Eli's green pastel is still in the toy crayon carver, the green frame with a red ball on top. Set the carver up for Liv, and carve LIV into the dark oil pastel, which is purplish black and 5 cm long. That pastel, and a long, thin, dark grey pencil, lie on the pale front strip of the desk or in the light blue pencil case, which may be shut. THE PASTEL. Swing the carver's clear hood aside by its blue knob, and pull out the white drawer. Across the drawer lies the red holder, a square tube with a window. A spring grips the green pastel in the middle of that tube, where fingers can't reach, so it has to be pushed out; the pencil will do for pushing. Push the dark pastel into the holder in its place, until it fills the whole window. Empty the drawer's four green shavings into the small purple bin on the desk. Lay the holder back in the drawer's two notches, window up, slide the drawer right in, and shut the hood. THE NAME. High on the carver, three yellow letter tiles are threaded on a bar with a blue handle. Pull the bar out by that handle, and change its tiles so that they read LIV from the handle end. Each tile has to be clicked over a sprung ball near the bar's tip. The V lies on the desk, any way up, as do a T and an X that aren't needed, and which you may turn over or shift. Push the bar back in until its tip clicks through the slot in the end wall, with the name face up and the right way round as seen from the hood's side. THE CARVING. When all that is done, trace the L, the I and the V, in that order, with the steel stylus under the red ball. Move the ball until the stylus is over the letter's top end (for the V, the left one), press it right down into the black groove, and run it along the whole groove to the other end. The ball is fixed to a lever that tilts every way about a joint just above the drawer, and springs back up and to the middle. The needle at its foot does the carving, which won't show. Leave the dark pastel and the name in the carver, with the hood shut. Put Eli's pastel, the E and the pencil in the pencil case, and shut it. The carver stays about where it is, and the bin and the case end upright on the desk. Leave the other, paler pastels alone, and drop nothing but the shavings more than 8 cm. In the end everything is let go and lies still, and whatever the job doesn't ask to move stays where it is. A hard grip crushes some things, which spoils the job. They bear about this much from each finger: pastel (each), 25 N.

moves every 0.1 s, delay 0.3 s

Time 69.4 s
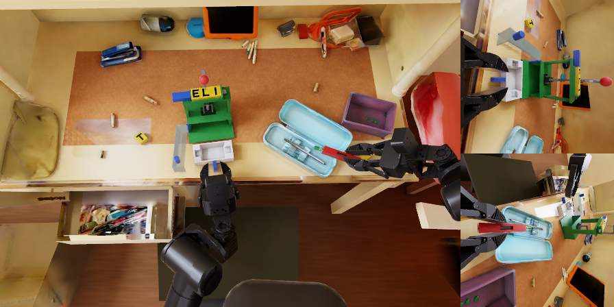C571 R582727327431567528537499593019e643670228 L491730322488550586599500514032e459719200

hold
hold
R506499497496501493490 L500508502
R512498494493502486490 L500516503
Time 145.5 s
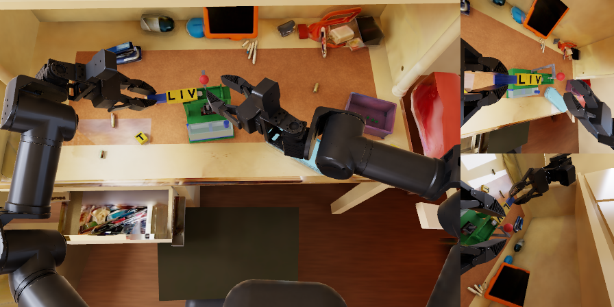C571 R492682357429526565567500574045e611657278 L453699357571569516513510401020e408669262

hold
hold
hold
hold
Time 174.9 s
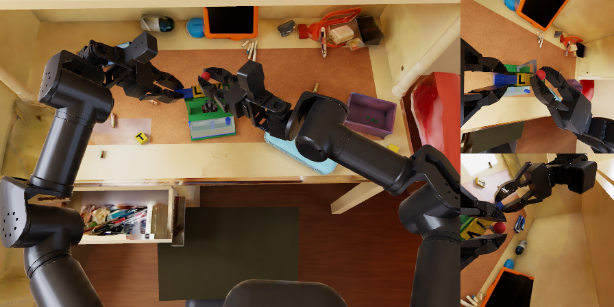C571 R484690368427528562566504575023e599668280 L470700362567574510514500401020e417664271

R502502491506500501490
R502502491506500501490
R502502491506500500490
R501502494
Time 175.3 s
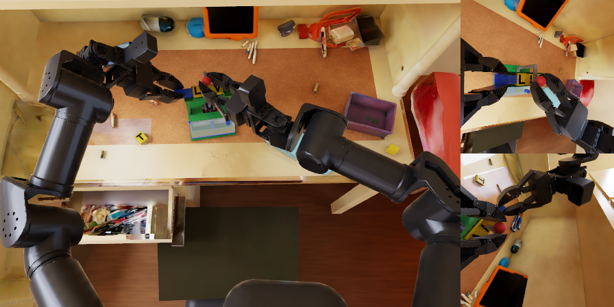C571 R485690365427521565566497575023e601671278 L470700362567574510514500401020e417664271

R501502498
R501502499
R501502499
R501502500
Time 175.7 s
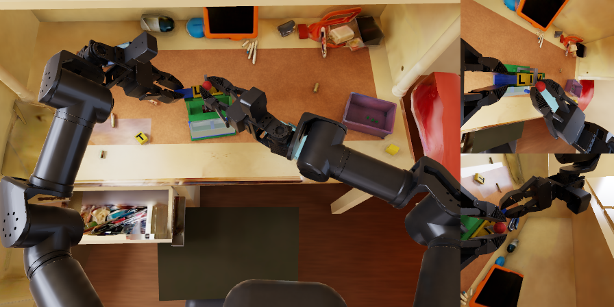C571 R485690362427516566566492575023e603673277 L469700362567574510514500401020e417664271

R501502500
R501502500
R501502500
R500498500498500500490
R500494501
R500490502497500500490
R500486502
R499487502
R499491501
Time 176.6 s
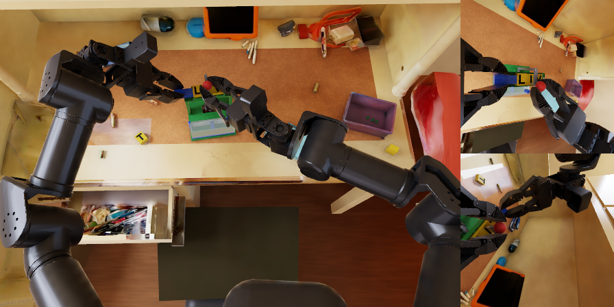C571 R486690363427519566566494575023e603672277 L470700362567574510514500401020e417664271

R504494506497500503490
R508494510494500506490
R511495513492500508490
R512496514491499509490
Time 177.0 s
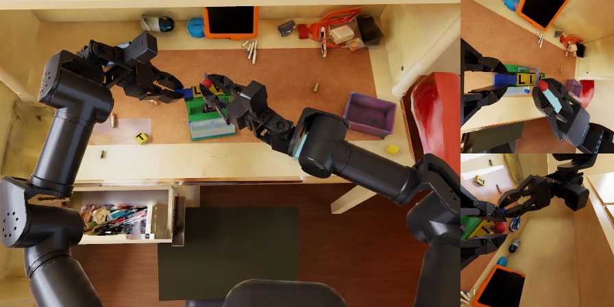C571 R486688363427520565566497575023e603671277 L470700362567574510514500401020e417664271

R511496514492499509490
R511496513493500508490e499506498
R507499509496501506490
R503502505499501503490
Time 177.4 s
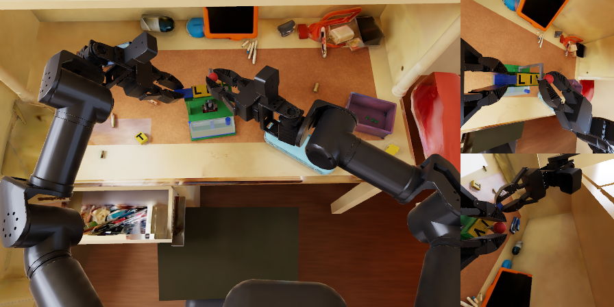C571 R490688367424521562565512575023e604672277 L470700362567574510514500401020e417664271

R500503502
R498501501
R499501501
R500503501
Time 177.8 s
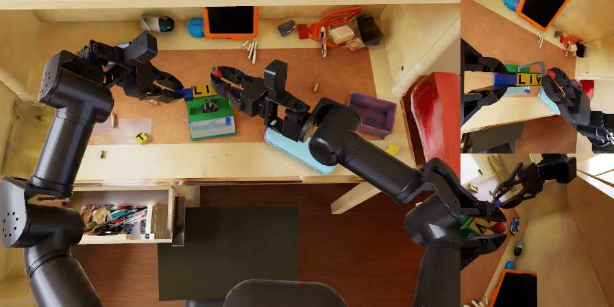C571 R491690370423519561564520575023e603674276 L470700362567574510514500401020e417664271

R501502501
R501502501
R501502501
R501502501
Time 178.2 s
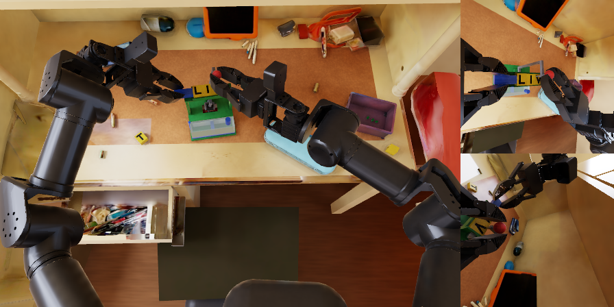C571 R491690370423518561564520575023e603675276 L470700362567574510514500401020e417664271

R501502501
R501502501
R501502501
R501502501
R502502497502501501490
R504502494505502502490
R505502492506502503490
R506502492505502503490
R506503492505502503490
R506502492506502503490
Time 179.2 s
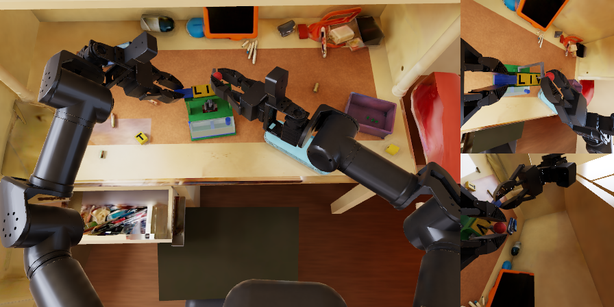C571 R492690368423512563564517575023e604677274 L470700362567574510514500401020e417664271

R505502493505501503490
R505503493505501503490
R504503496503501502490
R502503498
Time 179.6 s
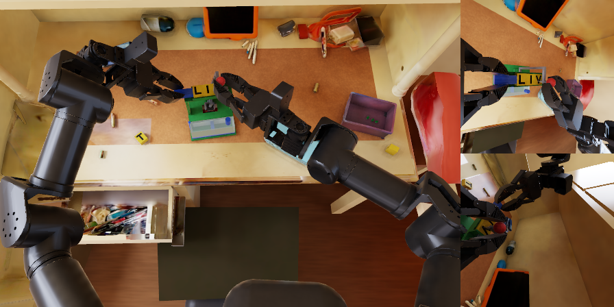C571 R494690365424504565565514575023e606681271 L470700362567574510514500401020e417664271

R502503504496500500490
R503503508493499501490
R503503510493498501490
R503503511493498500490
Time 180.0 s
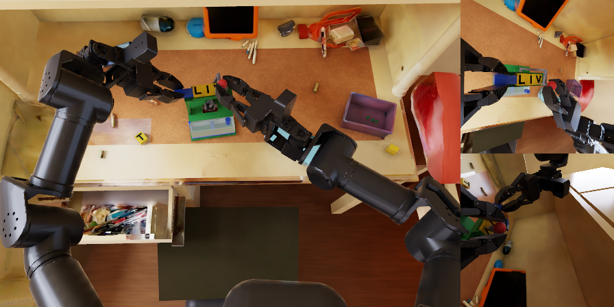C571 R495690364425500566565514575023e606683269 L470700362567574510514500401020e417664271

R503503511492498500490
R503503512492498501490
R503503511493498501490e495499504
R503503511493499500490
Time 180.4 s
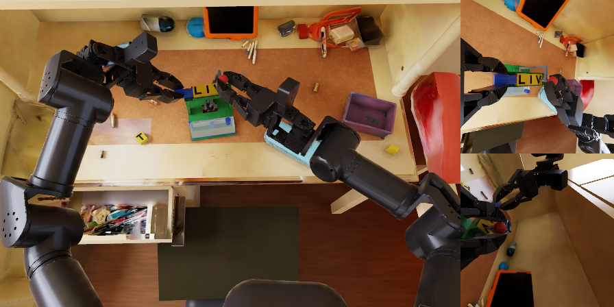C571 R495690367422505563562523575023e606681271 L470700362567574510514500401020e417664271

R503503507496500500490
R503502504
R502502502
R502502502
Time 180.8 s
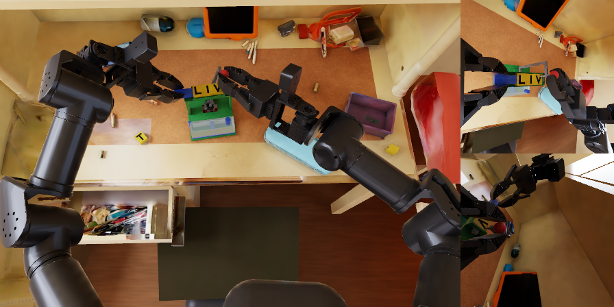C571 R496690371420509560559531574023e604680272 L470700362567574510514500401020e417664271

R502502502
R502503502
R502503502
R502502502
R502499501500501498490
R501496500501501497490
R500493500502501496490
R500490500503501497490
R501491501
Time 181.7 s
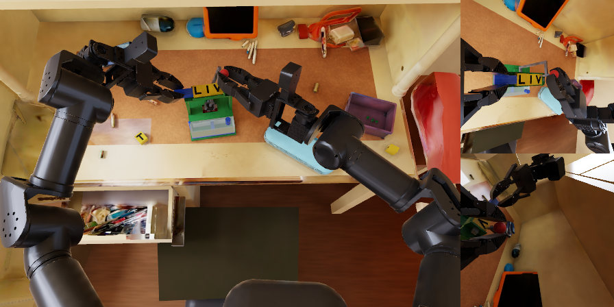C571 R496690371421510560560530574023e604679273 L470700362567574510514500401020e417664271

R502493502
R495493499503501495490
R488492497505501490490
R482492495506501487490
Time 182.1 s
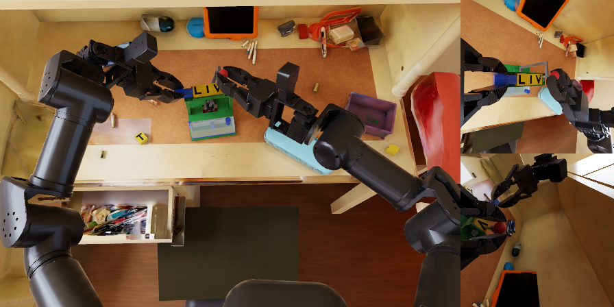C571 R495689370421512561561527574023e605678273 L469700362567574510514500401020e417664271

R480492494506500485490
R480492494506500486490
R482491494506500488490e488492509
R489494496503500494490e492498504
